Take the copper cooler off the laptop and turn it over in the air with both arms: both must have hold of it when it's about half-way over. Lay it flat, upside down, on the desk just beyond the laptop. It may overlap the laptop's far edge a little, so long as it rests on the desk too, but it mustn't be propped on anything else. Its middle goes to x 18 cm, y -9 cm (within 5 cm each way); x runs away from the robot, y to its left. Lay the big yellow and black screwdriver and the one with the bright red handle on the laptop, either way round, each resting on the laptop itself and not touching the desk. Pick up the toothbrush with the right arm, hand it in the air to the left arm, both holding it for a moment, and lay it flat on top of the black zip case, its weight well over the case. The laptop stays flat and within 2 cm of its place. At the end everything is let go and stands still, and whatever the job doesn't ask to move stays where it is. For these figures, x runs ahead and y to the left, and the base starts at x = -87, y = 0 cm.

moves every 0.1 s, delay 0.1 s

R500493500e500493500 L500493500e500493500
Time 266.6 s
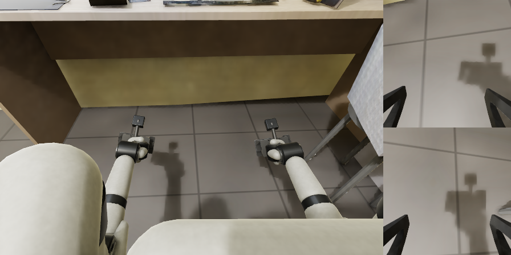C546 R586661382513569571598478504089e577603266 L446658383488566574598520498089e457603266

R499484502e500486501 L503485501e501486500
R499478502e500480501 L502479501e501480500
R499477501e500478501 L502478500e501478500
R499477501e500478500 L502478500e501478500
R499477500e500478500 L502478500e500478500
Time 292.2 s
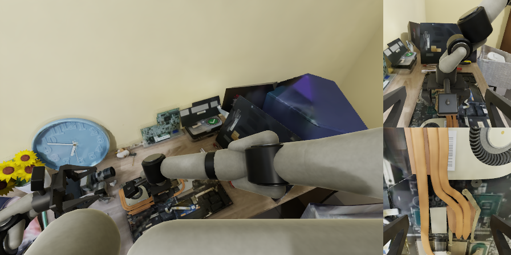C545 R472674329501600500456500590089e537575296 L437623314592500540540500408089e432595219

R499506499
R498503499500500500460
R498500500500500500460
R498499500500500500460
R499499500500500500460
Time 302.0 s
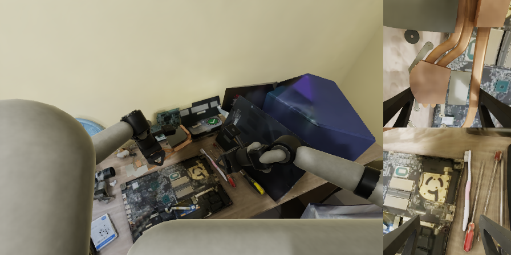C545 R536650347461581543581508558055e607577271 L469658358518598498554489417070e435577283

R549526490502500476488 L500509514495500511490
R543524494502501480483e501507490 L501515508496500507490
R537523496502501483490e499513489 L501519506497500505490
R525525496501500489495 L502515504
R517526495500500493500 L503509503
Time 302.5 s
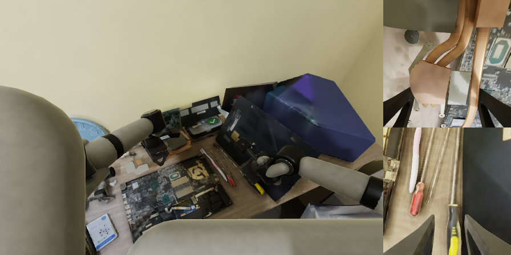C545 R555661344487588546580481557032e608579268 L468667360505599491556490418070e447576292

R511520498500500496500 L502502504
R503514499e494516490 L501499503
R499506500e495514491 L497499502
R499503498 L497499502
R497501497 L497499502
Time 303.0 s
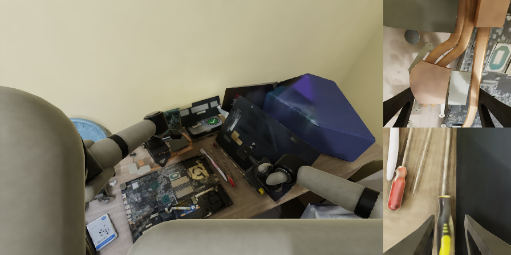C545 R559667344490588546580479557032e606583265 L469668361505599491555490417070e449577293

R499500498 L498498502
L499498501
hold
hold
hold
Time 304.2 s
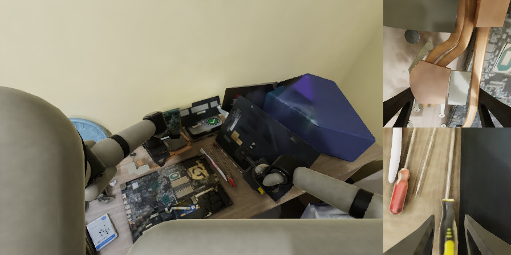C545 R558670345492588547578476557032e604586265 L468670362505600492556490418070e451578293

R497509501 L504508501
R497508502 L504508502
R502508505 L504508501
R502508506e490512494 L504508501
R500507506e489514492 L504508501
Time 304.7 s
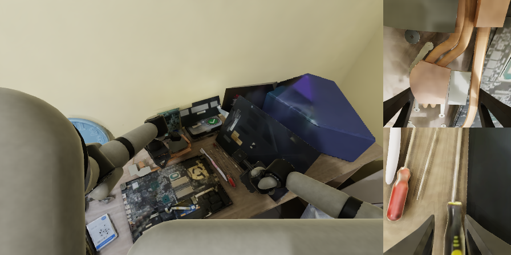C545 R556673347492587548578475557032e600591263 L469674363505600492556490418070e454579294

R500509501499501500492 L504507501
R499510498498500500492 L504505501
R501509496497500501469 L504502501501500499521
R501510493497500501474e497505495 L503501501501500500521
R501511490496500501486e497505494 L501501499500500500519
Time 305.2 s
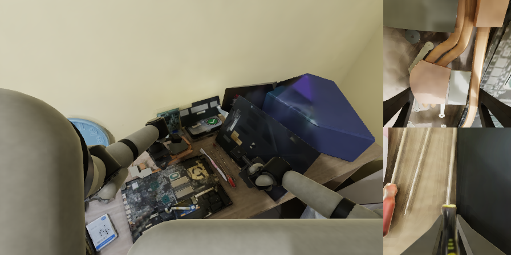C545 R556672351493586551578473556009e598594262 L469676363505600492557491418086e456580295

R501512487496501501491 L502501499
R502512485495501501500e499503495 L502500499
R502511487496501501500 L502500500
R502510488496501501500 L501500499
R504510489496501500500
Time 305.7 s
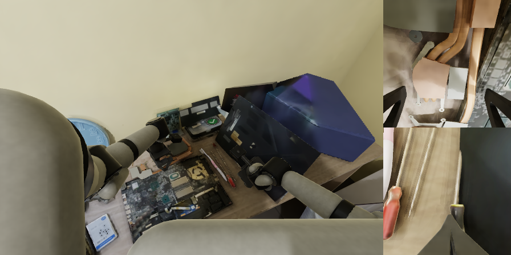C545 R555672350492586551578474556000e597595262 L469676363505600493556491418089e456580295

R504510490496501500500
R504510490496501500500
R504510490497501500500
R505510490497501499500
R504509490497501500500
R504510490496501500500
R505510490497501499500
R505509490497501499500
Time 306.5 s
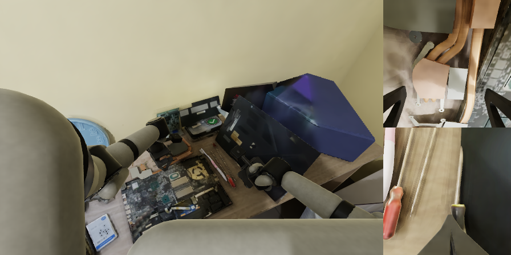C545 R555673350491586551579475556000e597595261 L469676363505600493556491418089e456580295

R505509491497501499500
R505504491497501499500
R505499491496501499500
R504497494495501498514
R502492503496502498506e493504503
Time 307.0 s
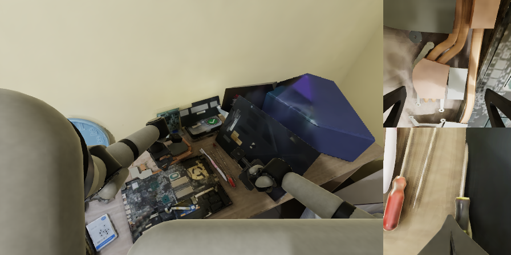C545 R556674346494589546578476557001e596596262 L469676363505600493556491418089e456580295

R500494509494503496506e485506510
R497496513493504495500
R496499512492503495505
R497498513492503494505
R498498513492503494506
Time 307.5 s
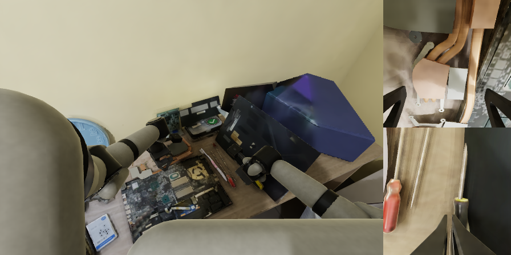C545 R556674349504594533579477556007e589597269 L469676363505600493556491418089e456580295

R497498514492503494504
R498497513493503494506
R498497513494503494505
R498497510496502496500
R499497508497501498500
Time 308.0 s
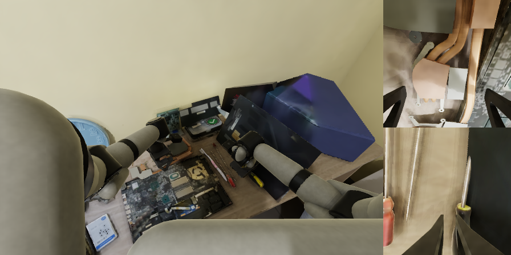C545 R555674353514597520580477555013e581595279 L469676363505600493556491418089e456580295

R501498504
R502499502
R502499502
R502499502
R502498502
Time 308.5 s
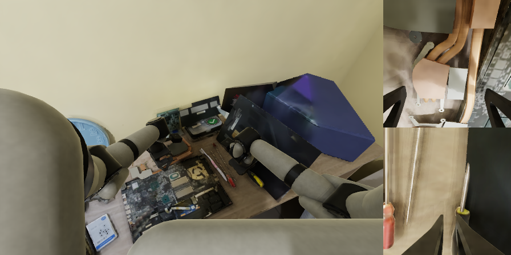C545 R555674354514597518580478555013e579594282 L469676363505600493556491418089e456580295

R502498501
R501499501
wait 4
R499496503
R497493507501501499500
R499494510503501496500
R500498510504502495500
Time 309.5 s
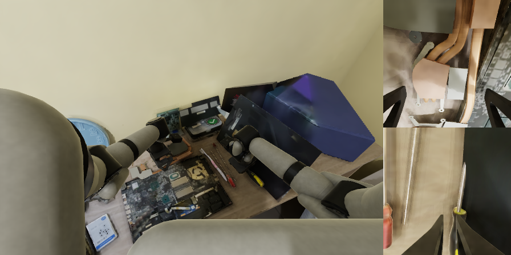C545 R554672356517597520580475555013e577594283 L469676363505600493556491418089e456580295

R504501508505503494500
R504502508506503494500
R500504504504502496500
R499505502502502498500
R500501503
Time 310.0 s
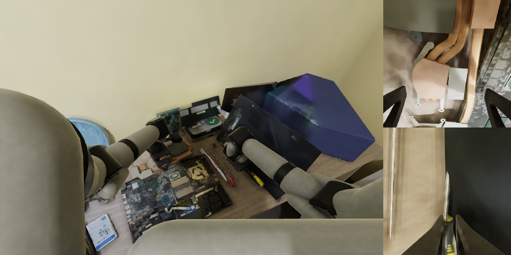C545 R556673359528593525578463550013e573595283 L469676363505600493556491418089e456580295

R499500502e495504496
Re497504496
R497502499
R497501499
hold
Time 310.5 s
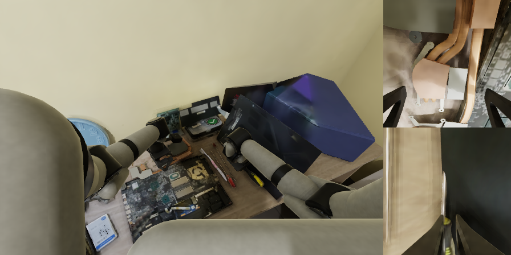C545 R557673360528592526578462550013e571596283 L469676363505600493556491418089e456580295

hold
hold
R499500500501500499500
R499501500502500498500
R500501501502500497500
R501501501502500497500
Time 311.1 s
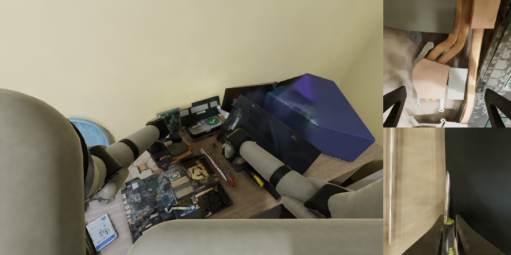C545 R556673359529592526578461549013e570597282 L469676363505600493556491418089e456580295

R501500503503500496500e490506495
R502503501503501496500e489508493
R498505497501501498500
R498503498501500497500
R502500502502500496500
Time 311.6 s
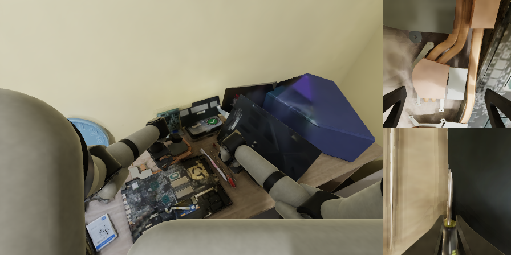C545 R556674360534589530576455547013e566600280 L469676363505600493556491418089e456580295

R502501502503500496500
R501504501502500497500e489507493
R501506499502500497500e487507493
R498509497
R498509499
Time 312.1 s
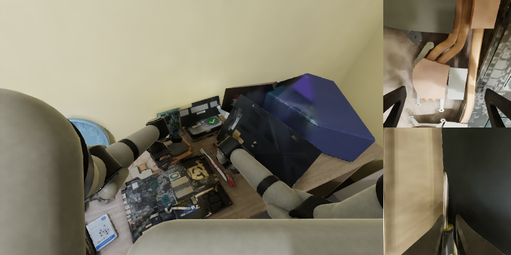C545 R556676360538587532574451545013e563601279 L469676363505600493556491418089e456580295

R502505501
R502504501
R502505501e492502498
R502504501e492502498
R499503499
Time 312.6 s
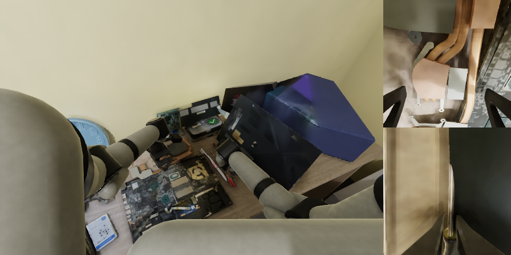C545 R557678361539586533574449545013e561602278 L469676363505600493556491418089e456580295

R498502498
R498502498
R499503498
R499503498
R499502499
R499502498
R497501498499500501486
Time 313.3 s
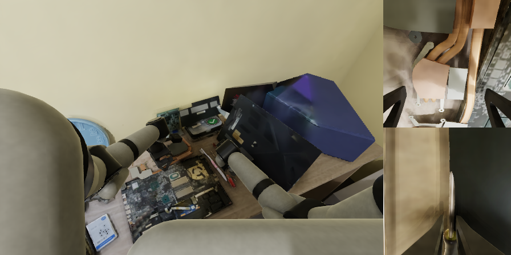C545 R557678361539586533574449545013e560602278 L469676363505600493556491418089e456580295

R495499497499500501486
R496499498499500500495
R497500498499500500496
R497499499
hold
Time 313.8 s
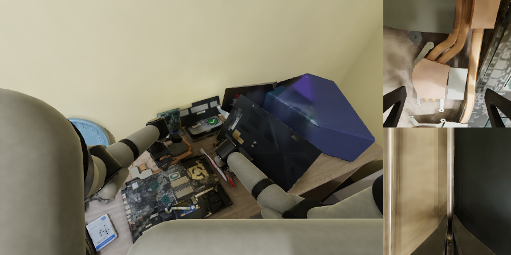C545 R555678361538586533574450545005e560603278 L469676363505600493556491418089e456580295

R500499498
R500498497
R499493494
R498489491
R499481492e506505488
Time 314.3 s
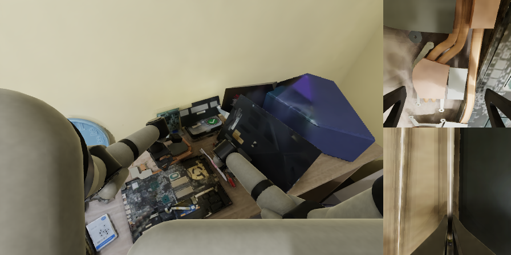C545 R553676358538587533574450545005e560603276 L469676363505600493556491418089e456580295

R501476493e508504491
R502475496
R503479498
R505488500
R504494502
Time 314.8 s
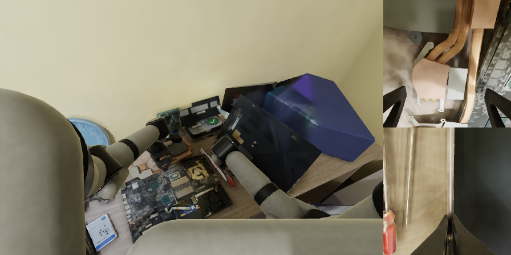C545 R552668355538587531574451545005e563605273 L469676363505600493556491418089e456580295

R504496503
R503495503
R503495503
R502496502
R501498501
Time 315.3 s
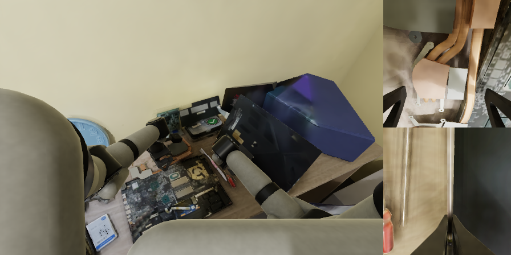C545 R553667355538587532574451545005e564604273 L469676363505600493556491418089e456580295

hold
hold
R497493499 L500492500
R494487498 L500485500
R487485498500498501495 L499473500
R484487497499496501495 L495464500500499500500
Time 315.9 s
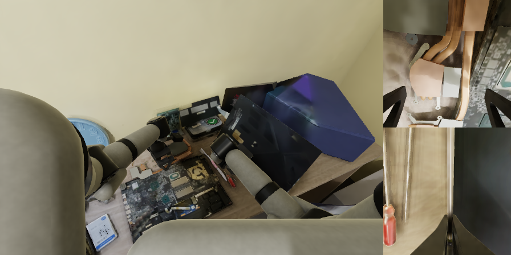C545 R550664355537587532574451546005e565603274 L471673362506600492556490418089e453579293

R489491496498497500495 L493469503
R485493496497492501495 L490475501503496498500
R474498492495488502495 L491480495503494496500
R478501492495491502495 L490488494502495497500
R479499494495491502495 L486492494503492495493
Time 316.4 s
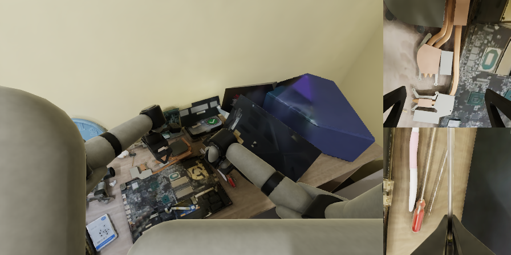C545 R538661351529590532568457559005e569598280 L469660362511599496560490420089e443577289

R474498493494488503495 L486491491505489491493
R475500492495489503495 L485494491504491494500
R477499494495490503495 L483497488504490494500
R472500492494487503495 L487493489505488491500
R474499494496490504495 L488494491504491493500
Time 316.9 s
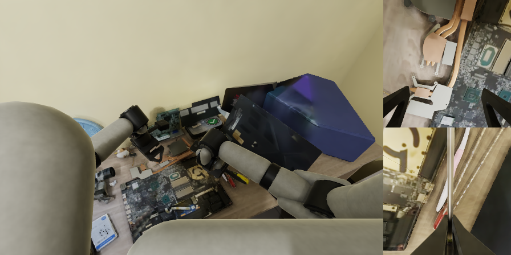C545 R527661346520594528555466576005e570593285 L465655359527596509571487431082e435582279

R474498497496490504495e495489510 L486497489504491494492
R467498495494487505495 L489493488505489491492
R470496497497489504495 L490495490504491493495
R471494499497490504495 L488498489503491494496
R466498493494487505495 L491494489505489490500
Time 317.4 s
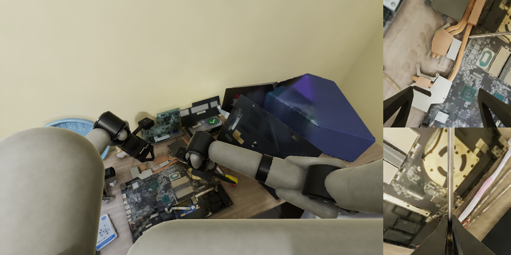C545 R516661344511597523542475587005e567586292 L460652356536591521579482442072e431589265

R470498493495489504495 L491494492504491493500
R469495497496489505495 L492498489504492493500
R465497494495487505495e484474517 L494494489505490490500
R471497493495489504495e485478514 L490494493505491493500
R468493498497489504495 L495496491504492492491
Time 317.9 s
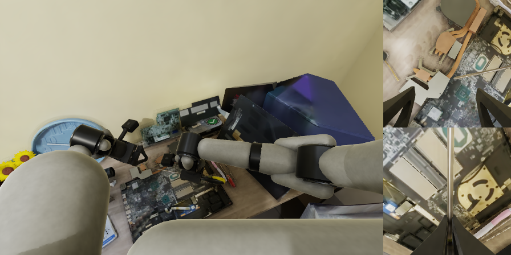C545 R502662338502599513524487596005e562577298 L453649352543583536586475455069e433597252

R464495496495487505495 L495492492506490490491
R469497495496489504495 L491493494505491493495
R468496496497489504495 L495494492505491491500
R465498494496486505495 L493489492507488489500
R472498495497490504495 L491492494505491493500
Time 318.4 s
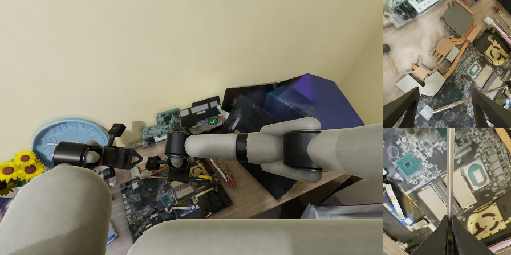C545 R488662334494600503505497600005e554571301 L449644349548571552587465466059e440603242

R477501499499493503495 L495495492505492492492
R480509499498493502495 L492489492507489489492
R484517496498494502495 L486488490507486488490
R487517497499497503495 L492492491506489489500
R492517496 L494491494505492492500
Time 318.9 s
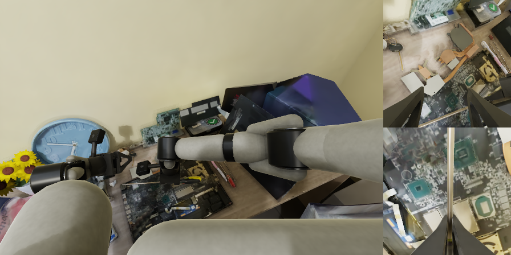C545 R481667334491600500496499600005e547570301 L444641344548557567586453479046e450609234

R495511498 L496493497503495495500
R493506498 L497493497504495495500
R492504498 L496492497504495495500
R494505498 L494493495503495495500
R495505499 L496493497503496495500
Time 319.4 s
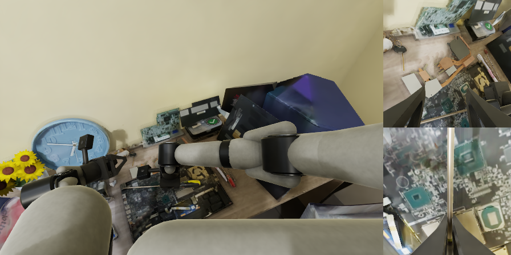C545 R482672334491600500496500600005e545573299 L441639343545550574583447484046e457611232

R494504499 L497493497503496496500
R493504498 L497494497503496496494
R493505498 L496493497503496496494
R493504499 L497494498503497497500
R494503498 L499496499e498499496
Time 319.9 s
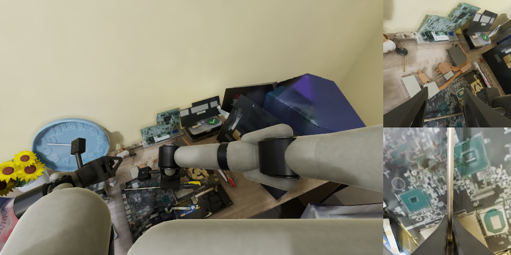C545 R482674334492600500496500600005e544574299 L440637341543544579581442488040e461612231

R494501498 L501497500e496498497
R494501498 L498499500
R493501498
R493501498 L498499501
R494502498
R494502498
R495502498
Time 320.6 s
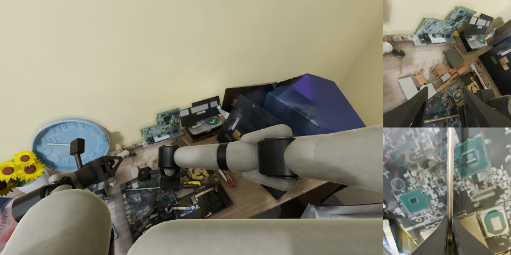C545 R482674334492600500496500600004e544574299 L440636341544542579580441487040e461612230

R494501498
R497500499500499502518
R500499500500499502518
R500499501500499502515
hold
R498491500
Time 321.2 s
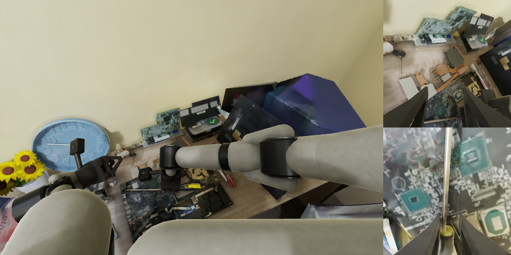C545 R482674334491600500495500600021e545573299 L440636341544542579580442487040e460612230

R496483500
R499474501500501501500
R504470503500503501500
R513476508501508502500
R520485513502513504500
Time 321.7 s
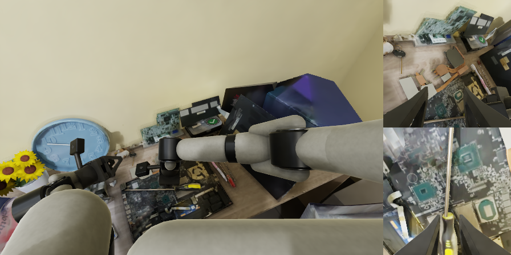C545 R482662334488599501498499600021e552571300 L440636341544542579580442487040e460612230

R532496517503520505500
R539502518503525507500
R543506516503527508500
R544507514502527508500
R542506514502527509500
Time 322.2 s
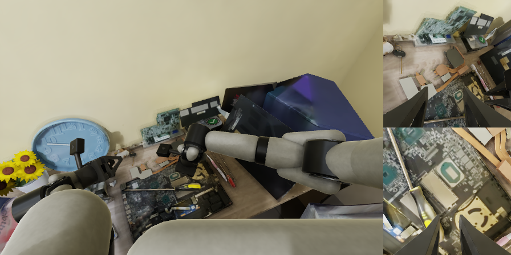C545 R499660345479597516538493592021e569579295 L440636341544542579580442487040e460612230

R540505515502527509500
R539507513502526508500
R537506513502525508500
R531505511502521508500e509530467
R527504511503519507500e503528469
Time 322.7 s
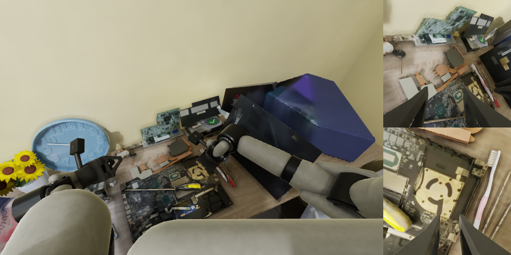C545 R518660355477592532574496567021e580591284 L440636341544542579580442487040e460612230

R520510505501514505500
R517513502500511504500
R514515505501508504500
R514518507501507503500e493512487
R510519503500504501500e491512488
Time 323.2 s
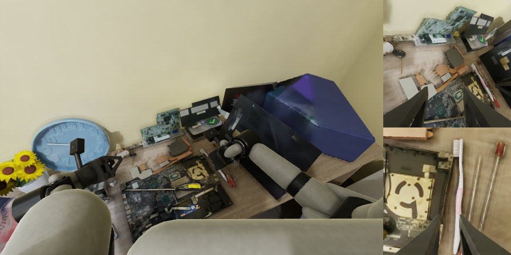C545 R527665358477590538584499554021e581598276 L440636341544542579580442487040e460612230

R504516500
R496507499
R498501501
R498500501
R498501501
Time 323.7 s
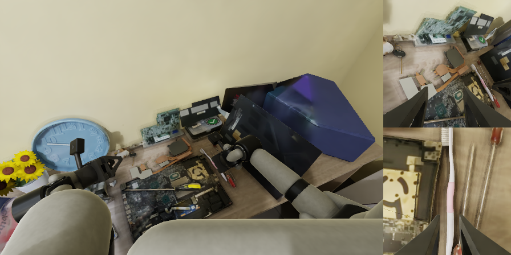C545 R529669358478590537585499552021e579600273 L440636341544542579580442487040e460612230

R498501501
R498500501
hold
hold
hold
hold
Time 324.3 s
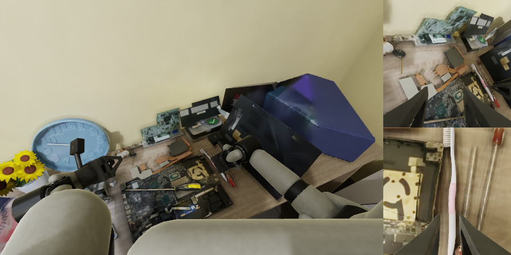C545 R529669358478590538585499552021e579600273 L440636341544542579580442487040e460612230

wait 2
R500503501
R500505502499501500500
R501507502
R500505504499502500500
R501506504e491504498
R501505504e491505497
